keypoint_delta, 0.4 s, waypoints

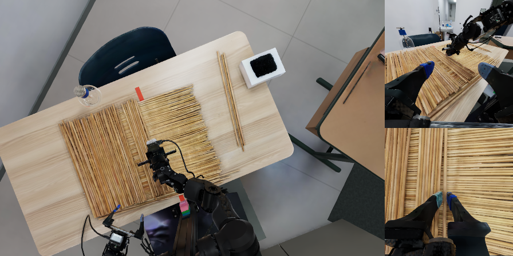R -168 1335 -26, -33 77 54, 92 15 35, 7. L -238 1221 -277, 36 -3 93, 93 -3 -36, 91. Camera 1356, 0 100 4, 100 0 0

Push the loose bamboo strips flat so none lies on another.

R496500498498500499487499495
